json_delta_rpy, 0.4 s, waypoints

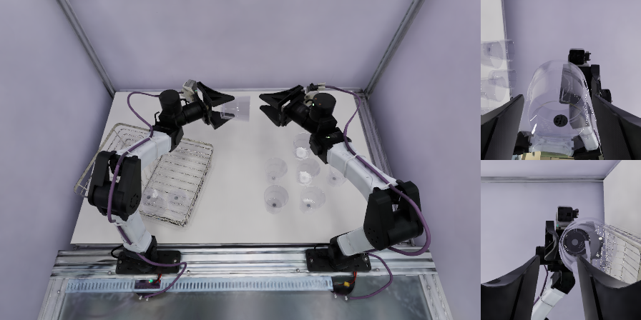R 401 -70 326, 74 67 -8, -4 -6 -100, 44. L 423 38 281, 50 -87 -4, 4 -3 100, 75. Camera -177 5 960, 51 0 -86, -1 -100 -1

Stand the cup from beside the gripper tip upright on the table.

{"right": {"position": {"x": 0.2, "y": 0.1, "z": 1.5}, "rotation": {"roll": 0.2, "pitch": -0.3, "yaw": 0.0}}, "left": {"position": {"x": -2.2, "y": -1.5, "z": 6.9}, "rotation": {"roll": -0.5, "pitch": -1.5, "yaw": -0.5}, "grip": 0.37}}
